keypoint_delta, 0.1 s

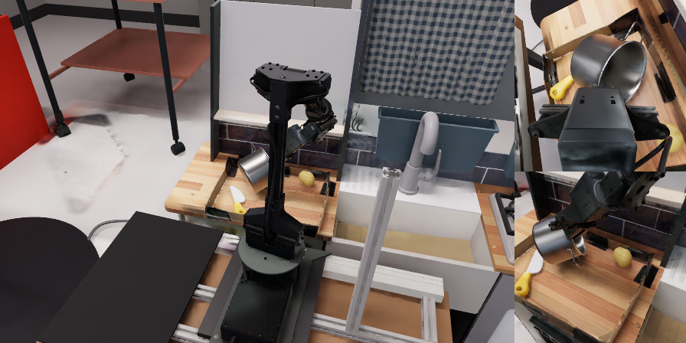R 41 534 747, -64 76 15, 50 26 82, 6. Camera 632, 0 60 80, 100 0 0

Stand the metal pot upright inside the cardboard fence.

R480479496534526503529519493
